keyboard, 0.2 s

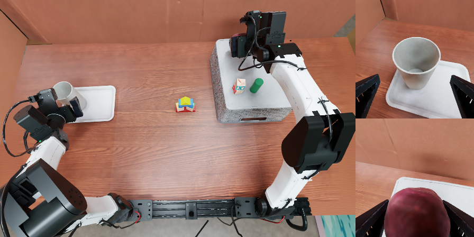R 220 573 513, -17 64 75, 98 0 22, 74. L -454 649 305, -24 49 84, 96 3 26, 100. Camera 784, -2 94 35, 100 3 0

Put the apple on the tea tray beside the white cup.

R> d1 f1 x4 L> f1
